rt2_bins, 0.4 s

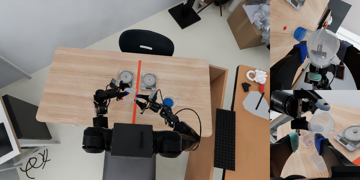R 255 -16 180, 42 91 -6, 84 -41 -35, 23. L 311 34 171, 37 -85 -38, 46 -19 87, 44. Camera -7 -4 1182, 30 0 -96, 5 -100 1

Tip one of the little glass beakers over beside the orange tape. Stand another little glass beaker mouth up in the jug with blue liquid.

0 134 135 126 128 128 128 196 128 128 128 128 128 128 180
